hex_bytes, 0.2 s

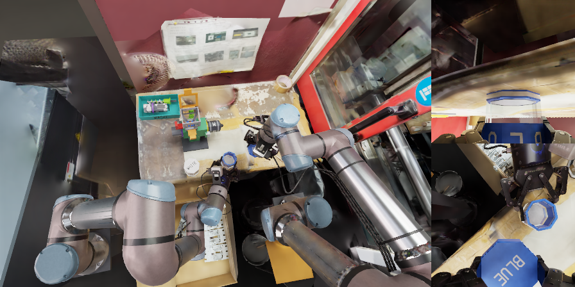R 255 813 274, 0 100 -1, -84 0 54, 68. L 156 954 257, 31 39 87, -94 -1 34, 68. Camera 982, 9 94 34, 100 -10 0

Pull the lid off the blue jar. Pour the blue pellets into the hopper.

800800800800800800AE67F87FE7F7800800800015
